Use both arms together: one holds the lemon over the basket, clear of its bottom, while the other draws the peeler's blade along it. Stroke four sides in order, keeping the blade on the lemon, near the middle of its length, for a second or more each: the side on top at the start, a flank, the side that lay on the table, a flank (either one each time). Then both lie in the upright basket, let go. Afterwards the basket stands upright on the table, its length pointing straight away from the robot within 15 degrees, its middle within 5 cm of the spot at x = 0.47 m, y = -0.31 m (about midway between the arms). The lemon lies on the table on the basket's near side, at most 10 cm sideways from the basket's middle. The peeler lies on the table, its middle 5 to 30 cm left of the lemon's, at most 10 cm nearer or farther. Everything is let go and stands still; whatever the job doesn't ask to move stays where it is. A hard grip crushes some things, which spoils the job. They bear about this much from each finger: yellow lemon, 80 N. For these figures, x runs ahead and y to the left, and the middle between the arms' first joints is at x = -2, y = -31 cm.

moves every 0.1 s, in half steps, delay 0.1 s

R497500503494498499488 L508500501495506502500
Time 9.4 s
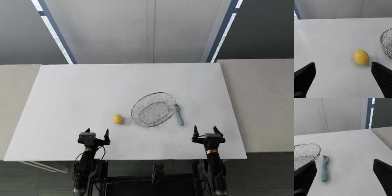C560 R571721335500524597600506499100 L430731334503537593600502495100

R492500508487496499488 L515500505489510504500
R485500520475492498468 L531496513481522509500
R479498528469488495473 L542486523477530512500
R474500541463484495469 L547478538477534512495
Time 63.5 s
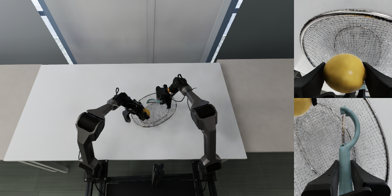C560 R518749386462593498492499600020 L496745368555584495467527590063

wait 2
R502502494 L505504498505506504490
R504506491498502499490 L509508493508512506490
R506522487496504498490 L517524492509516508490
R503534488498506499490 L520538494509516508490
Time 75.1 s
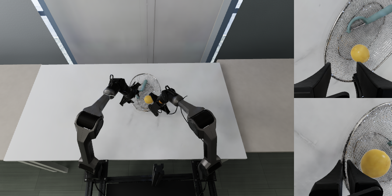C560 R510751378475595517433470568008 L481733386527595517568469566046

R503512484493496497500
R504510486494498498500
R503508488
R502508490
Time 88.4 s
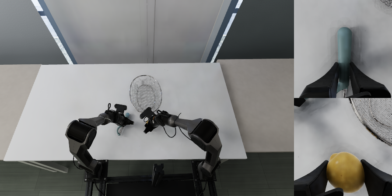C560 R498758353472593523567501575055 L461763357514594530596494472019

R481496509504500506490 L507498514506502501490
R482492507504500506490 L505498509
R483490508504500506490 L503498508
R483490508504500506522 L503498508502502501522
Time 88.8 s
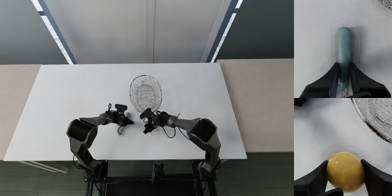C560 R498759353472593524567502574055 L461764358515594531596494472019

R483490508504500506522 L503498508502502501522
R484492506505500504517 L503498508502502501516
R487492505 L505494509
R492496503 L505494509
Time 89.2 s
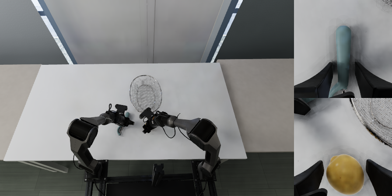C560 R497758353471592525568502574075 L461764358514594530596495472039

L503494508
L502496505
R503494499 L501490503
R503486499 L500482500
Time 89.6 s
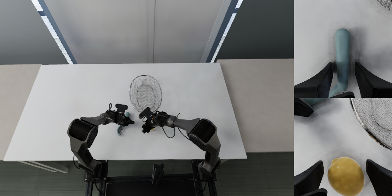C560 R496758354470592526568502574075 L462764359515594531596495471039

R504472495 L497470497
R507460494 L496460494
R510444491 L495442491
R514432488 L493428491
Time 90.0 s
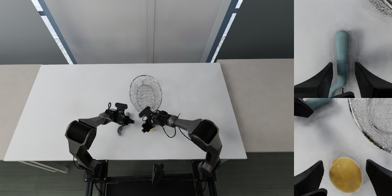C560 R496754354469592526568502574075 L462760358515594531596495471039

R514422487 L491420490
R516420487 L490418489
R516434489 L491432490
R517452490 L491448490
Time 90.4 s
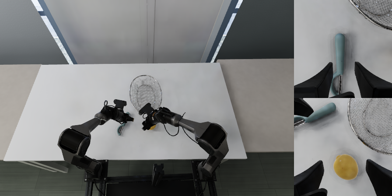C560 R496742353469591526567502574075 L462748357515594532595495470039

R514474493 L492470492
R513486495 L492484494
R510494498 L493490497
R510494498 L494492498
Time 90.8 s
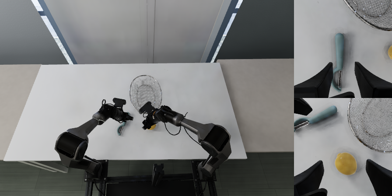C560 R497738352469592526567502574075 L461744357515594531595495470039

R509494500 L494492499
R510494498 L494492499
R509494500 L496494500
R504496500 L498496499
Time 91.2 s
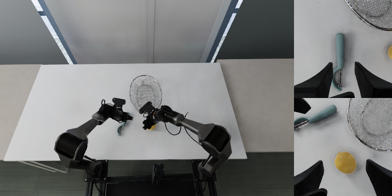C560 R497737352470592525567502574075 L461743357515594531595495471039

hold
hold
hold
hold
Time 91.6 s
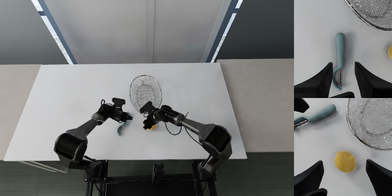C560 R498737352470592525567502574075 L461743356515594531595495471039

hold
hold
hold
hold
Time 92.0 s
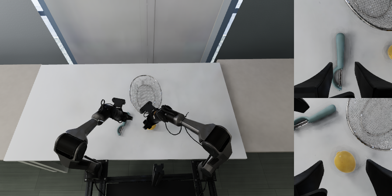C560 R498737352470592525567502574075 L461743356515594531596495471039

hold
hold
hold
hold
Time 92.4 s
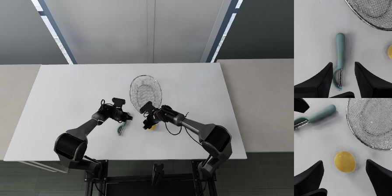C560 R498737352470592525567502574075 L461743356515594531596495471039

hold
hold
hold
hold
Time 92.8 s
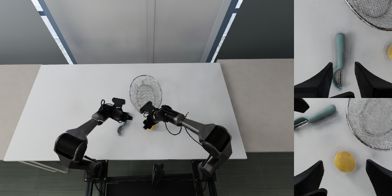C560 R498737352470592525567502574075 L461743356515594531596495471039

done
